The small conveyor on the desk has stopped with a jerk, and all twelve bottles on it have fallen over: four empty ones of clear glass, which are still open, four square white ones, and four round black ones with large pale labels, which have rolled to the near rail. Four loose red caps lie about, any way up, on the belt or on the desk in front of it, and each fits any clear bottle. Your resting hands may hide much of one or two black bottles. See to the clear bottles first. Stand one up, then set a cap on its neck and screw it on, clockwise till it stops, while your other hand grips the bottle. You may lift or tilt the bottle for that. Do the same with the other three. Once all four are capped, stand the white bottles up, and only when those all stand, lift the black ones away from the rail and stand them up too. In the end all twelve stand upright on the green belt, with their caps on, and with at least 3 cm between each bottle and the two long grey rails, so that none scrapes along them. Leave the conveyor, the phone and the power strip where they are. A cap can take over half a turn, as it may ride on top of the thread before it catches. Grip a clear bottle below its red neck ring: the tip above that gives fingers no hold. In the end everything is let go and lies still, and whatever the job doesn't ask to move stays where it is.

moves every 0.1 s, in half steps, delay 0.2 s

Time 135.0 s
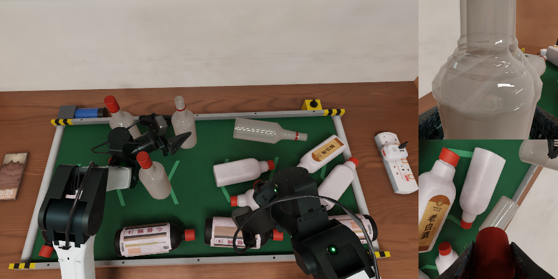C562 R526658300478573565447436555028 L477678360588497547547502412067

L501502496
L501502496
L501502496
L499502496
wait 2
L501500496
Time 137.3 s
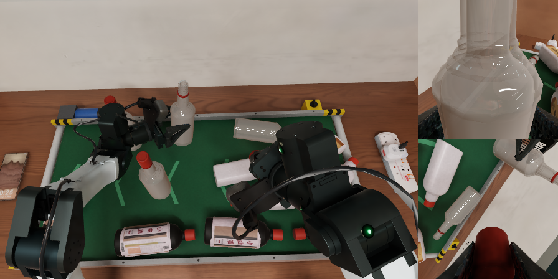C562 R521626304474570566439435545028 L478662357588514545545498411067

R479454510504490497490 L501352492546512509490
R481462509506492499490 L501348496554510505490
R488488500500494500490 L500354500551508500490
R477478518502490498490 L508360488550516508490
R462460537506486497490 L517354479554524517490
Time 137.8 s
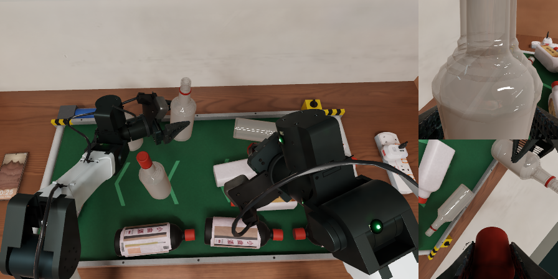C562 R520621305473570566437435543028 L479656356590515541541506409067

R465468532506488497490 L515350481559524514490
R474486514502490498490 L512344488564518506490
R482510511500494498490 L521358482564524508490
R477526522 L534374472559532514490
R479528520 L543382468566538517490
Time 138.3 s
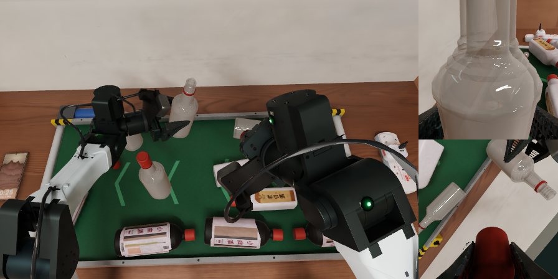C562 R516617310472569567435435539028 L480652354591520535533514407067

R487526508494496499490 L555388464574544518490
R488512504 L563408463576546516490
R488508504 L563428465573548514490
R488508502 L545434480562538506490
R488508504 L540446487555532503490
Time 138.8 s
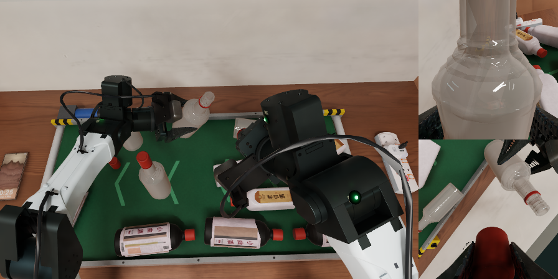C562 R515619312472568567435435539028 L489648347593530520510531405067

R490508502 L536450488549530502490
R492504501 L537450490545528501490
R494500499 L536448494544524499490
R496500499 L532446497542522495490
L526446500536518494490
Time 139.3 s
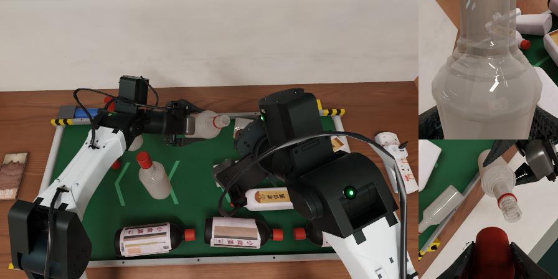C562 R514620313471569566434436539028 L495651342593536508491544411067

L523444502534516494490
L523446502532516495490
L523444502531516493490
L525444502531516493490
L519442505527512491490
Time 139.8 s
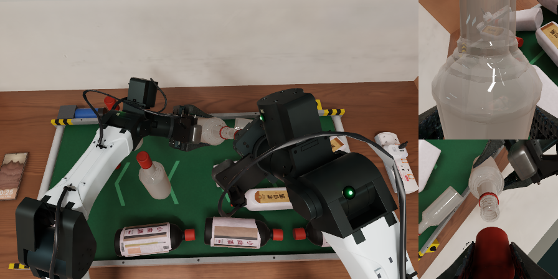C562 R514620312471569566434435538028 L499654339592539504483550415067

L515438508525510490490
L512436510523508490490
L512436510522508488490
L512434510522508488490
L512434510522508488490
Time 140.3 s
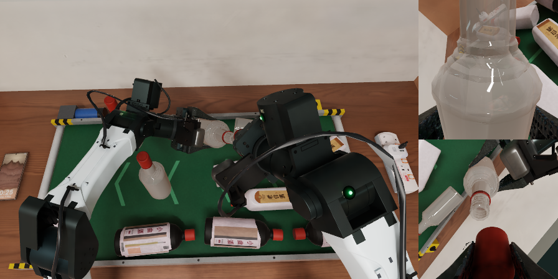C562 R514620312470569566434435538028 L500655338591541503479552417067

L512440508518508489490
L509456503513508492490
L506474499507506493490
L504492497
hold
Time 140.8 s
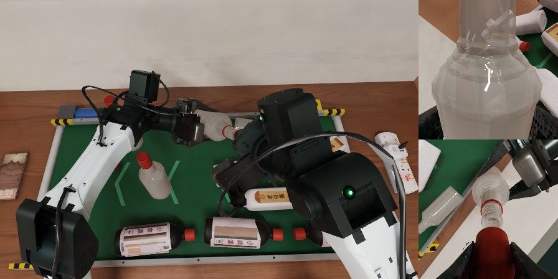C562 R514620312470569566434435538028 L501647340593537504479560423067

L500504498
L500506500
L500506500
L500506500
L498506500
L498506500
L500506500
L498504500
L498504500
L498504500
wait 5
R497500505
R491502508
R489504510502500498490
R493506509
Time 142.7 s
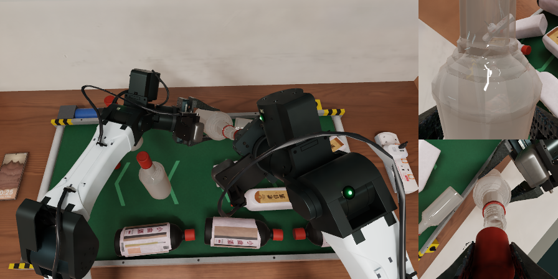C562 R513620313470569566434435538028 L502646340594535503479561424067

R497508509
R501508508
R501508508
R503508508
R503508508
R503506506
R503504504
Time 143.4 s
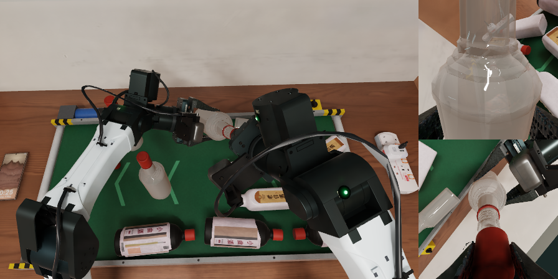C562 R512620313469568566434435537028 L502646339594535503479561424067

hold
hold
hold
R497508505
R493514509
R493516509
